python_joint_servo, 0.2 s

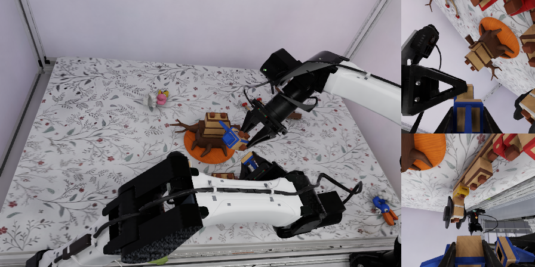R joints 41 124 114 -70 -42 103, 281 -27 174, -31 61 -73, -87 -48 -4, 31. L joints -82 131 110 -67 -71 44, 217 -26 178, 94 10 -32, -31 61 -73, 31. Camera -122 206 699, 62 -18 -77, -10 -98 15
right.servo_j([0.720, 2.160, 1.990, -1.228, -0.740, 1.791])
right.gripper.move(0.031)
left.servo_j([-1.433, 2.280, 1.925, -1.163, -1.232, 0.771])
left.gripper.move(0.031)

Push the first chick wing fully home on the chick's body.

right.gripper.move(0.018)
left.servo_j([-1.431, 2.281, 1.930, -1.158, -1.272, 0.764])
left.gripper.move(0.019)
